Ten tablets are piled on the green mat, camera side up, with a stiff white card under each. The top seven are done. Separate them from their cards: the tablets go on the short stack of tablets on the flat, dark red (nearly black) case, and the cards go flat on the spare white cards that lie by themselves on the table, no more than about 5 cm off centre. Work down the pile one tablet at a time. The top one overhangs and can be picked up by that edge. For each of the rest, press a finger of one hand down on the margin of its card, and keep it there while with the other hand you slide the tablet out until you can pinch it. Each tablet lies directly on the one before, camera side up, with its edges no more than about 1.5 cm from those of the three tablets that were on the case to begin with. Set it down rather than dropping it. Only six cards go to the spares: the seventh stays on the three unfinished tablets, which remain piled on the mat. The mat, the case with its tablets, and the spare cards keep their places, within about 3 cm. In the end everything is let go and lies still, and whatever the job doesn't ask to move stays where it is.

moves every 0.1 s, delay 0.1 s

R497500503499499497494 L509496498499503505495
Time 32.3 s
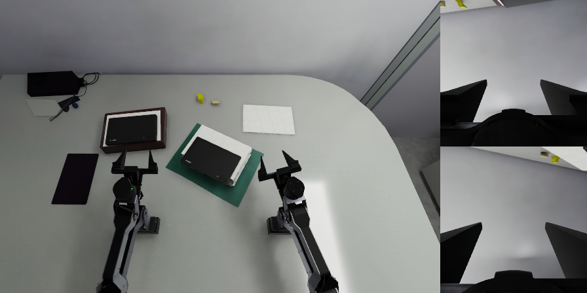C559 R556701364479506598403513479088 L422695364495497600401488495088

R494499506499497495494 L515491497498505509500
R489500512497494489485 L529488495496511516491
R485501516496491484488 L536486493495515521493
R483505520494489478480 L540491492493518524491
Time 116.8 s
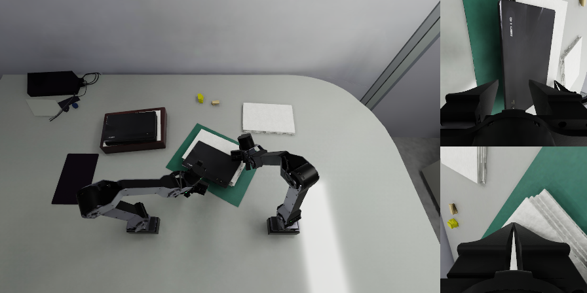C559 R530741392487576563513565425000 L483734355533575557537434565050

R501502498
R501502498
R501502498
R501502498
R501502498
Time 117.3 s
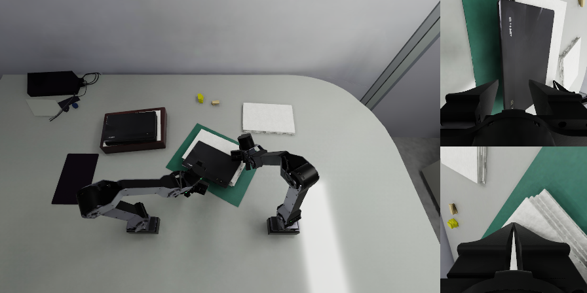C559 R530741392487576563513565425000 L483734355534575558536433565050

R501502498 L500511500506499496500
R501502498 L501522500513499493500
R501502498 L501527505512500495489
R501502498 L504524513509501497489
R501502498 L504515515507500498488
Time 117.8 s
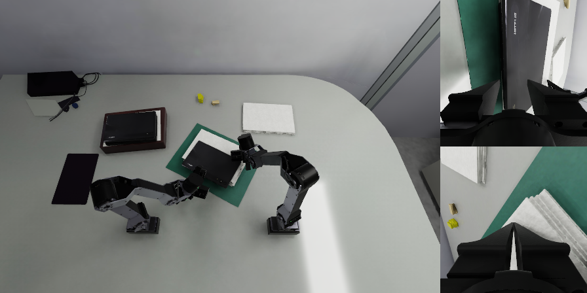C559 R530741392487576563513565425000 L487740357542559569528419552040

R501502498 L500510513505499499493
R501501498 L496500509507498497483
R501500498 L494492506511498495486
L495486504513498493484
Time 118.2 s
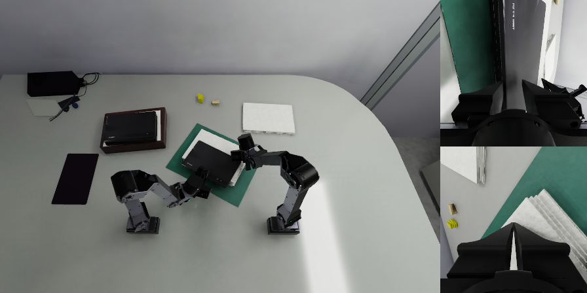C559 R530741392487577563514564424000 L487741361544549575524413543021

L498483502514499492489
R500496500 L501481501514501492483
R500492500 L501482502513501493488
R502483501 L501488502507500496493
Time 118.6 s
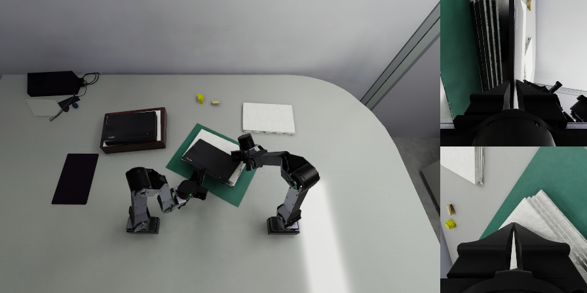C559 R531741391488578562514563423000 L487734362547531582515405527006

R502475504 L500492501502499499495
R499476509504500502500 L500485501501499500495
R496480512506500503500 L500476501501498499495
R494483513506500503500 L500466502502497498495
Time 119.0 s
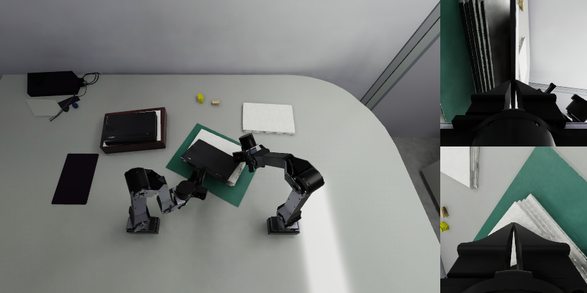C559 R533740388491581558516558421000 L486731361546531583516405526005

R495485512506500503500 L501457503503496496495
R495485512506500503500 L500448506503494494495
R495485512506500503500 L497443508503492493495
R496488510504500503500 L477445516504488493495
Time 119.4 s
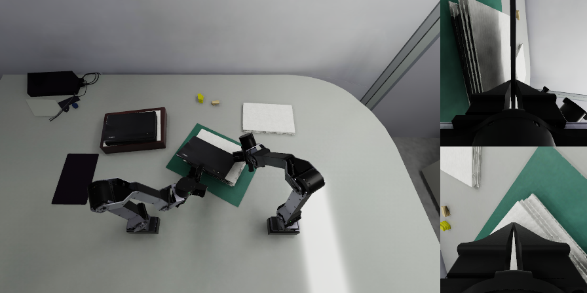C559 R533738389490580559516560422000 L483719362538532587517405528005

R497493506503500502500 L461449522504485494495
R499496503 L444463530503483495495
L435473533504483495495
R494489497498504501514 L432482532504484496495
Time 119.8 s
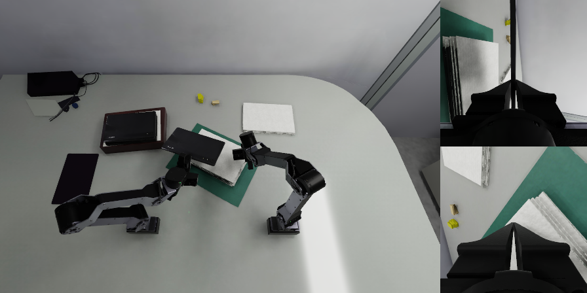C559 R532736390488578561515562423000 L466708370525530592509405529005

R488480493496508502511 L430487531503485497495
R470476485496512504519 L431490530503486498495
R459478479495515504511 L432489530505486498495
R451487473494513504516 L431490530505487498495
